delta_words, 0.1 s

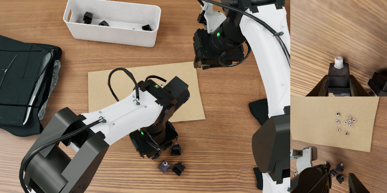R 115 695 403, -34 94 2, 93 34 11, 22. L 9 879 249, 4 98 -20, 88 6 48, 23. Camera 910, -2 91 42, 100 2 0

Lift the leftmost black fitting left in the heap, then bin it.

R right 0 tipaway 0 open 1 L right 6 up 33 away 12 tipaway 4 cw 1 tipright 2 close 23
